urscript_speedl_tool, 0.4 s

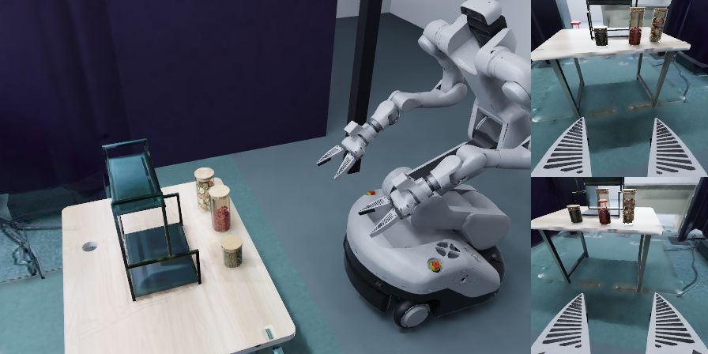R 249 1052 1586, -72 56 -40, -48 1 88, 108. L 349 1062 1273, -81 57 -13, -15 1 99, 107. Base. Camera 1084, 0 56 83, 100 0 0

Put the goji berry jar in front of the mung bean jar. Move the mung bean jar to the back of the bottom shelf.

speedl(in_tool([0.139, -0.085, -0.102, 0.13, 0.31, -0.10]), a=5) # right
rq_move(24) # right
speedl(in_tool([0.143, 0.034, -0.098, -0.11, 0.33, 0.06]), a=5) # left
rq_move(25) # left
set_base([0.000, 0.000, 0.000])
